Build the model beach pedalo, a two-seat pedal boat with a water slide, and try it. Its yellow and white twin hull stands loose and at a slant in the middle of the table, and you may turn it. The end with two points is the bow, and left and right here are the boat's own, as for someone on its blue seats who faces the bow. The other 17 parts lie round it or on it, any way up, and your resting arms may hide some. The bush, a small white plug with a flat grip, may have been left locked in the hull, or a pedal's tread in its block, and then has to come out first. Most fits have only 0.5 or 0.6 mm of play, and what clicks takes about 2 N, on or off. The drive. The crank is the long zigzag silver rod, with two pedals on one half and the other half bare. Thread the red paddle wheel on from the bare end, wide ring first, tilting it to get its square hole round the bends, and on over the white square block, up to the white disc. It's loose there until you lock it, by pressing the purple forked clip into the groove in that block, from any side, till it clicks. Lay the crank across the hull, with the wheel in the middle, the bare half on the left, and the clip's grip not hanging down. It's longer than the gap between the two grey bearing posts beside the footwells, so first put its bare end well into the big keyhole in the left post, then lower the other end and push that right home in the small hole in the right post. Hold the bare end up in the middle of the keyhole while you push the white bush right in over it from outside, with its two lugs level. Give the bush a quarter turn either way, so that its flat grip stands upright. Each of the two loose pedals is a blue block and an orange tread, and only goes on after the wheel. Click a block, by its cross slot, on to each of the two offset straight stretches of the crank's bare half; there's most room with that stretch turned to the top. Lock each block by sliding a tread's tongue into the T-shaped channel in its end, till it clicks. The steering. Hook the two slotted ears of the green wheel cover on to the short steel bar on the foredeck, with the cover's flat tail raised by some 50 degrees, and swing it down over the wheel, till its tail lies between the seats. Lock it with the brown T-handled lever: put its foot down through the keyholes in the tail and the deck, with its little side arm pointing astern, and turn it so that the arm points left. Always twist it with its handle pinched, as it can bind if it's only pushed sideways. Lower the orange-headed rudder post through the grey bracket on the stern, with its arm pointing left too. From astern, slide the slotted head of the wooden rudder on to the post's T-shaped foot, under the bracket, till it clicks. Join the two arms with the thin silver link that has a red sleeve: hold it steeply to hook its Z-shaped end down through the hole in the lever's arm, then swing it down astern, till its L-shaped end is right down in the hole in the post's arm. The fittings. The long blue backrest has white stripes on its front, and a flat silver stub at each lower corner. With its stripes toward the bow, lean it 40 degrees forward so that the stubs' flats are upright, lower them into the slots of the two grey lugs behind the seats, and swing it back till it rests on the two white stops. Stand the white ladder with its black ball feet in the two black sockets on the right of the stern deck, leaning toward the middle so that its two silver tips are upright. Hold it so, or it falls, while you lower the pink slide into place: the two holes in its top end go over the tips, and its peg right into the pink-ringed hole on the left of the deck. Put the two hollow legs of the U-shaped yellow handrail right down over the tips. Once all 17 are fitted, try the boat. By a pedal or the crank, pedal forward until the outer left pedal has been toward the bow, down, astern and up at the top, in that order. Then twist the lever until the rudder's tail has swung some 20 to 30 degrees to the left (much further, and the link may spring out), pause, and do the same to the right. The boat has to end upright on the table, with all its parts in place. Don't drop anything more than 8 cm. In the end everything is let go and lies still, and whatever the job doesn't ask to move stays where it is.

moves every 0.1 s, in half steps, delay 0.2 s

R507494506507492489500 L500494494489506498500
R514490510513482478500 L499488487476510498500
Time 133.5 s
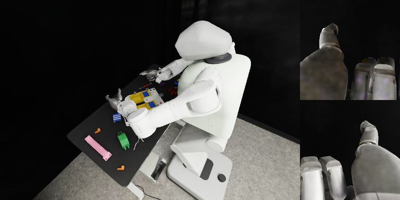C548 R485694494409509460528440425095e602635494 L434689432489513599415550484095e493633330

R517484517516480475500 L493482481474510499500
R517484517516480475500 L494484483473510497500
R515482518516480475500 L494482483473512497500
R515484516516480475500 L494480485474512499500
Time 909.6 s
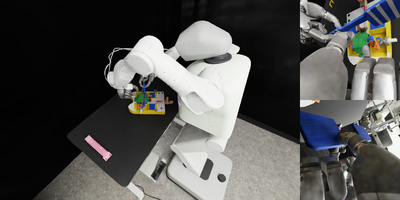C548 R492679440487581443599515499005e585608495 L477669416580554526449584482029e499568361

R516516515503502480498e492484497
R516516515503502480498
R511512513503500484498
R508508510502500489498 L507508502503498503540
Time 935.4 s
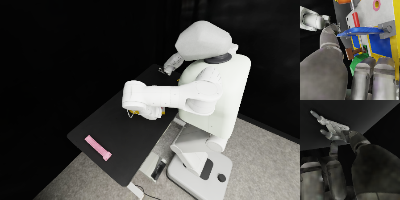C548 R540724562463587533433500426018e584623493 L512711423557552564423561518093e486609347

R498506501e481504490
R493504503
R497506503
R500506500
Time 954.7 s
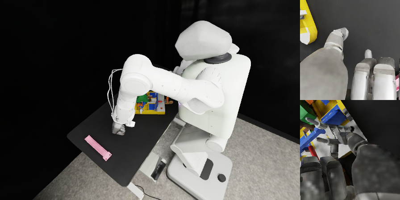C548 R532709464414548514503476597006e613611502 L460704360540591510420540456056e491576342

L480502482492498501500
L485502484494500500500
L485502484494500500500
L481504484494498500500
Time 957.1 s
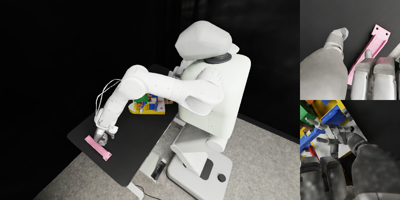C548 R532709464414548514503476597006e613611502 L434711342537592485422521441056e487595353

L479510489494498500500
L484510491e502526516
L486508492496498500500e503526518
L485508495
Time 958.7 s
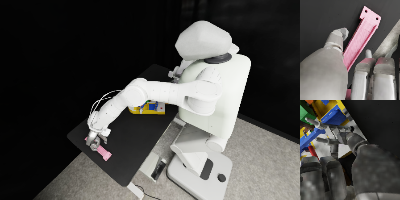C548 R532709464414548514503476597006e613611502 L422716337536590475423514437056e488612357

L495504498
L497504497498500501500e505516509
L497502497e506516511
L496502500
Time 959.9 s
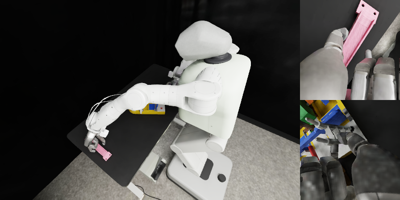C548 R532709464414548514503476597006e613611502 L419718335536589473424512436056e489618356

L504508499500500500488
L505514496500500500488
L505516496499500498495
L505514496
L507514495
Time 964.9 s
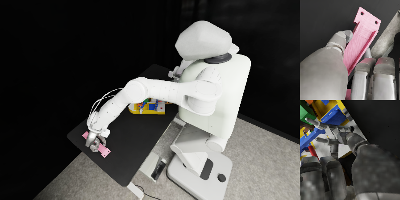C548 R532709464414548514503476597006e613611502 L423713333537589473424512436037e489610361

L505484513504498500490
L507492525509498501490
L507496529511498500490
L508496527509498501490
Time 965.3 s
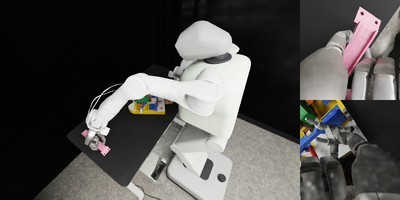C548 R532709464414548514503476597006e613611502 L424709336537590477424515436037e489605362

L508494527509498501490
L507494529509498501490
L506494528508498499490
L507496523508498499490
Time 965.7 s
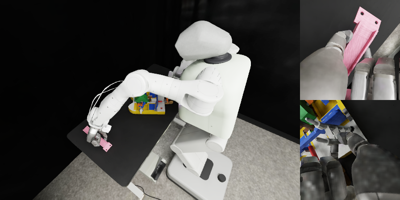C548 R532709464414548514503476597006e613611502 L426708341537591482425518436037e490602363

L509498524509498501490
L508500527509498501490
L509498529508498499490
L508498527508498499490
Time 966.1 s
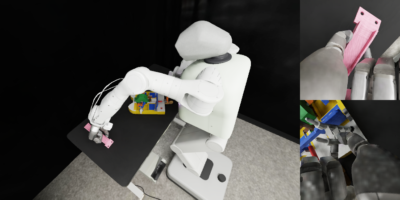C548 R532709464414548514503476597006e613611502 L427708346537592488426522436037e490600364

L508500527509500501490
L508500527509498501490
L509500529511498500490
L507500525509498501490
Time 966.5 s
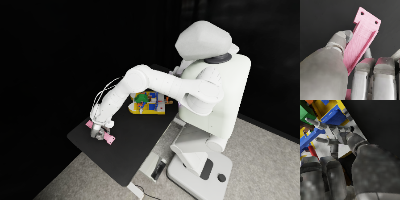C548 R532709464414548514503476597006e613611502 L429708353537593496427526437037e491597365

L509498524508498499490
L510498526508498499490
L511498528508498499490
L509498529509500501490
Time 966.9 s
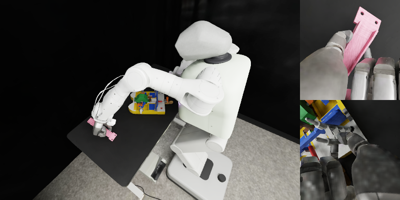C548 R532709464414548514503476597006e613611502 L431707357537593501428530438037e491595365

L508498527509500501490
L510498526508498499490
L510498526508498499490
L509498524507498502490
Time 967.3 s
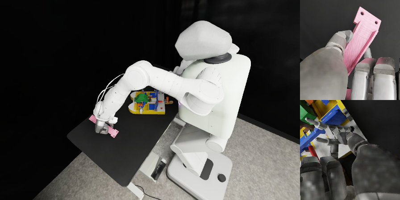C548 R532709464414548514503476597006e613611502 L433707363538592508428534440037e491593366

L509498524507498502490
L511498528508498499490e499490492
L511498528508498499490e498490490
L509496524508498499490
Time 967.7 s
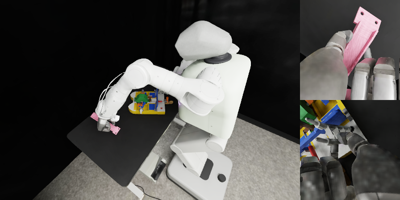C548 R532709464414548514503476597006e613611502 L435707369537592514429538441037e492591366

L510496526508498499490
L510496526506498500490
L512498525506498500490
L511498524508498499490
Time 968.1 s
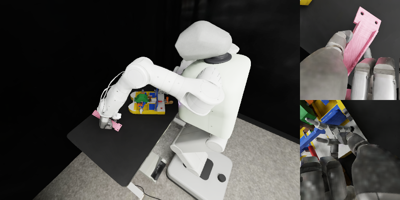C548 R532709464414548514503476597006e613611502 L437706374537591518430541442037e492590365

L511496524508498499490
L509496524507498502490
L510496526509498501490
L513494527508498499490
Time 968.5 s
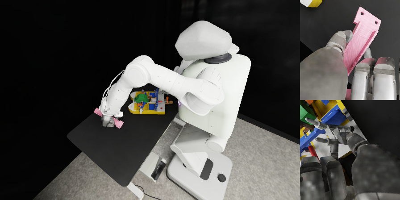C548 R532709464414548514503476597006e613611502 L439705379537590524430544443037e492588366

L512494525508498499490
L512496525508498499490e498492490
L512496525506498500490
L510496522506496500490
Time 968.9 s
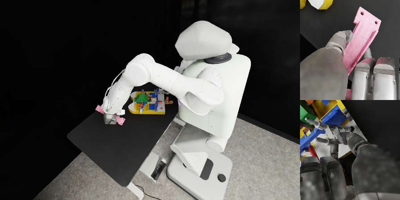C548 R532709464414548514503476597006e613611502 L442704385537588530431548445037e493586366

L511494524508496499490
L513494523507498497490
L513494523506498498490
L514494525508496499490
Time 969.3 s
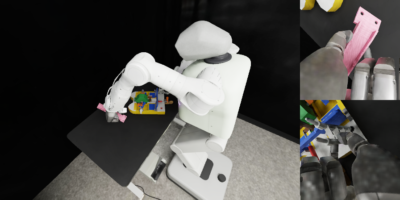C548 R532709464414548514503476597006e613611502 L444703390537586535433551446037e493585365

L514492525508496499490
L514494525508498499490
L512494525508498499490
L511494524506496500490
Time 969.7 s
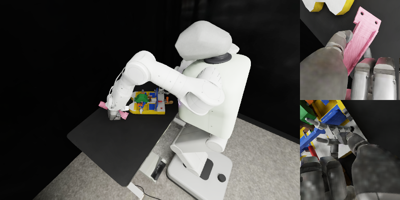C548 R532709464414548514503476597006e613611502 L447702395537583541434555448037e493583365

L512492521506496500490
L515492522507496497490
L514492525507496497490
L514492525508496499490
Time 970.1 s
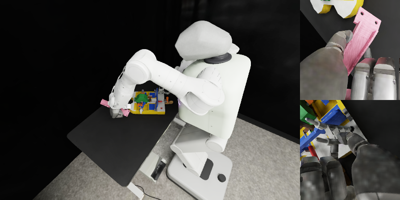C548 R532709464414548514503476597006e613611502 L450701400537581546436558449037e494582365

L513492523508496499490
L513492523507496497490
L513492523506496498490
L514492520506496500490e498496488
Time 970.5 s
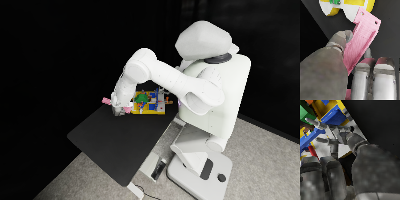C548 R532709464414548514503476597006e613611502 L453699405536578552439562451037e494581364

L515492522507496497490e496496484
L514492520507494497490
L515490522507494497490
L515490522507496497490
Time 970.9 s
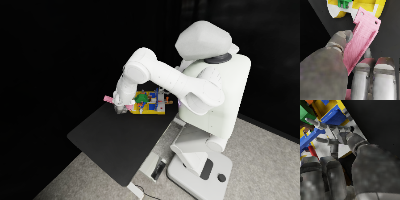C548 R532709464414548514503476597006e613611502 L456697409535574557441565452037e494580363

L515490522507496497490
L515490522507494497490
L515490522507494497490
L513492518506494498490
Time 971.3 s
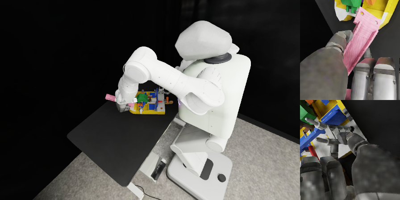C548 R532709464414548514503476597006e613611502 L459695414535570562444569453037e494579362

L513490518507494497490
L516490520507494495490
L516490520507492495490
L516488520507492495490
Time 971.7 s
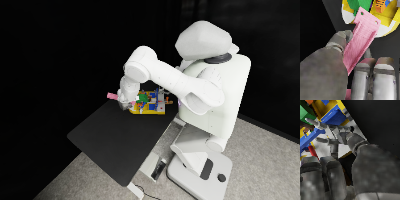C548 R532709464414548514503476597006e613611502 L462693418534566567448572454037e494578361

L514488520507492495490
L515488522507492497490
L516490520507494497490
L515490518507492495490
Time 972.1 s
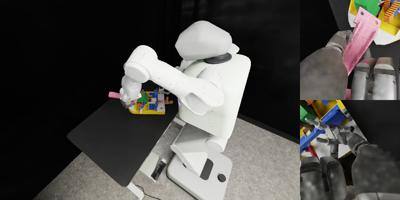C548 R532709464414548514503476597006e613611502 L466691423531562572453576455037e494577360

L515488518508490493490
L518486519508490493490e495500482
L518486519506490493490
L517488517506490493490
